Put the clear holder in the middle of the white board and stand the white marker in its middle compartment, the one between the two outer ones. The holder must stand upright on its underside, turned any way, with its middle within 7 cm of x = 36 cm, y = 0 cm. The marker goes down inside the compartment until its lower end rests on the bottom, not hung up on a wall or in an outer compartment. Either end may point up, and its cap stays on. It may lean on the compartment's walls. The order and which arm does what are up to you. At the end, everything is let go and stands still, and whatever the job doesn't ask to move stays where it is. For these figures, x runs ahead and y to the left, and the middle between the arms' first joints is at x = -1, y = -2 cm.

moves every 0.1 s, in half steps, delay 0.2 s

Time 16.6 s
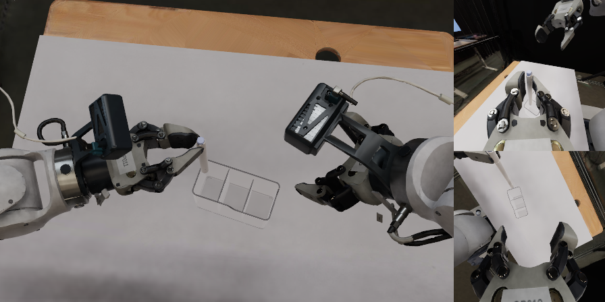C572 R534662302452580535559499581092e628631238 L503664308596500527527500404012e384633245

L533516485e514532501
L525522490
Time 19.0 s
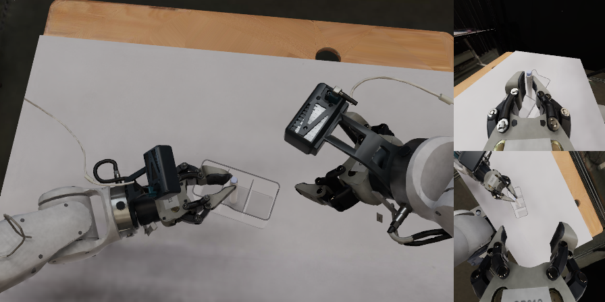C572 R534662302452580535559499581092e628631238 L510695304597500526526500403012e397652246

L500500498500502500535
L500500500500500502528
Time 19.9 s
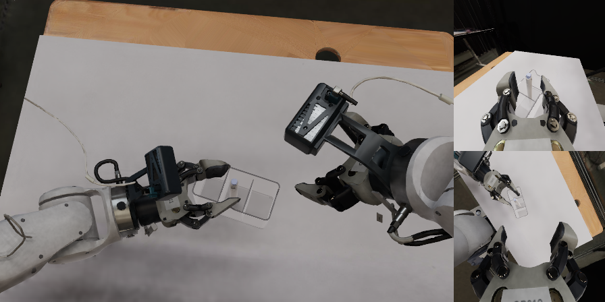C572 R534662302452580535559499581092e628631238 L510695304597500525525500403045e396652245

L447416489502500500517
L450414487502500500511
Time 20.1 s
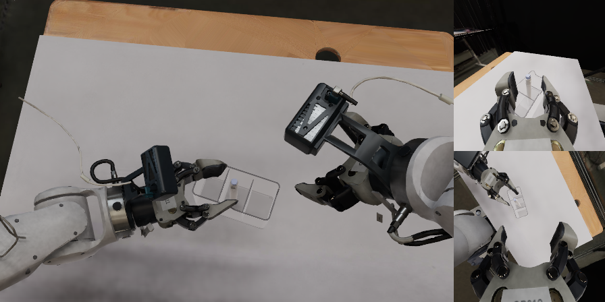C572 R534662302452580535559499581092e628631238 L508691303597500525525499403052e394650245

L461434490500500500511
L473454493500500502506
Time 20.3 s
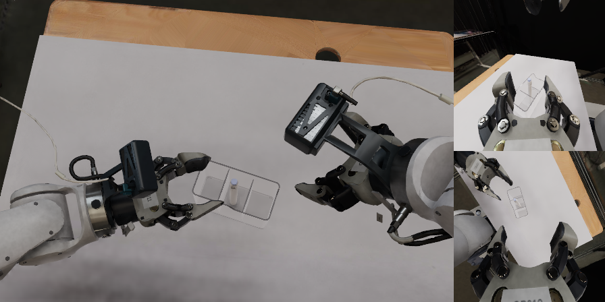C572 R534662302452580535559499581092e628631238 L502681302597500525525499403064e387642242

L486480497
L494492501
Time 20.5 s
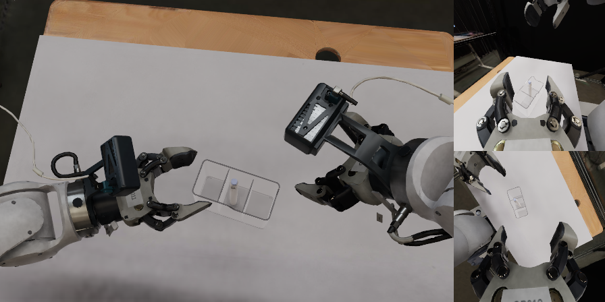C572 R534662302452580535559499581092e628631238 L499676301597501525525499403069e385638240

hold
hold
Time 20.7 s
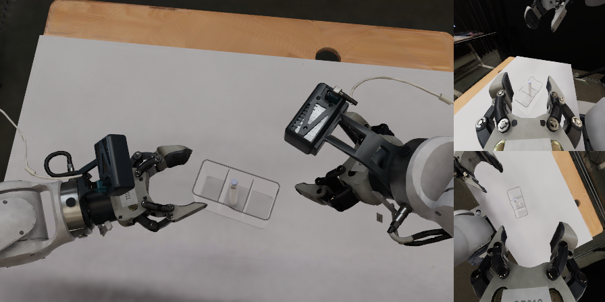C572 R534662302452580535559499581092e628631238 L498675301597501525525499403070e384637240

hold
hold
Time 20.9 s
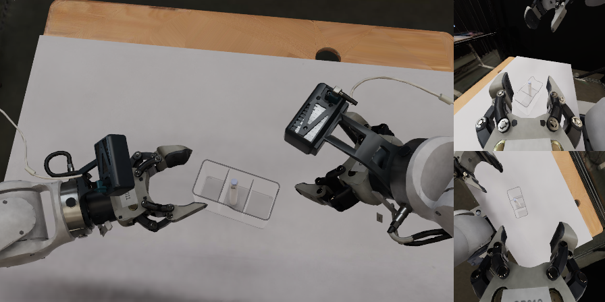C572 R534662302452580535559499581092e628631238 L498675301597501525525499403070e384637240

hold
hold
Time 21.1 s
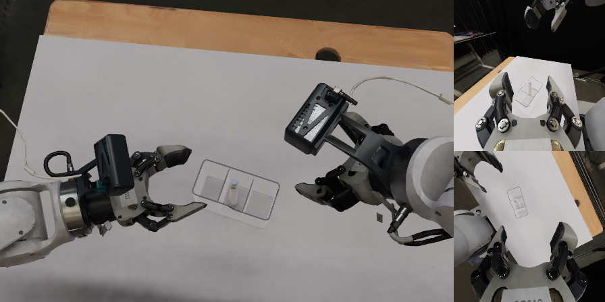C572 R534662302452580535559499581092e628631238 L498675301597501525525499403070e384637240

hold
hold
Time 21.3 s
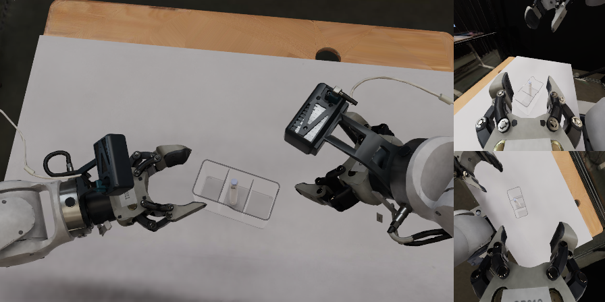C572 R534662302452580535559499581092e628631238 L498675301597501525525499403070e384637240

hold
hold
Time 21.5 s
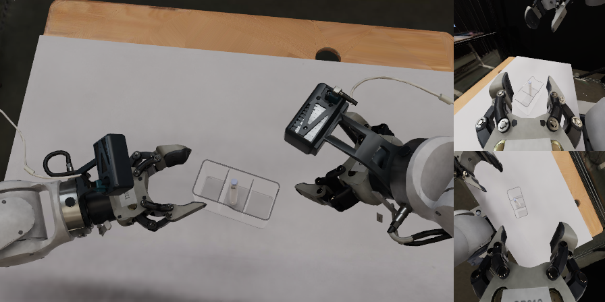C572 R534662302452580535559499581092e628631238 L498675301597501525525499403070e384637240

hold
hold
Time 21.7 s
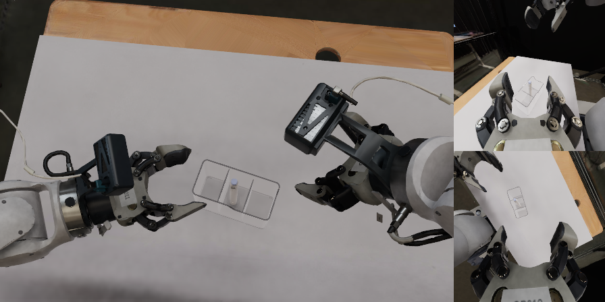C572 R534662302452580535559499581092e628631238 L498675301597501525525499403070e384637240

done
